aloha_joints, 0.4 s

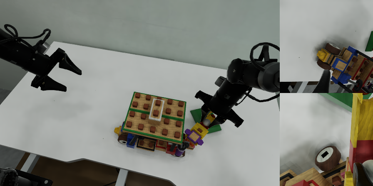R joints 15 113 -67 10 55 40, 308 -187 133, -15 10 -98, -55 -83 0, 23. L joints 22 95 -56 -45 64 11, 312 262 225, 19 -62 -77, 47 -63 62, 73. Camera 21 -22 643, 56 12 -82, 21 -98 0
[0.376, 1.660, -0.973, -0.791, 1.120, 0.192, 0.73, 0.257, 1.980, -1.173, 0.177, 0.964, 0.694, 0.23]

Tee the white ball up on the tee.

[0.376, 1.660, -0.973, -0.791, 1.120, 0.192, 0.73, 0.260, 1.987, -1.170, 0.178, 0.954, 0.697, 0.18]
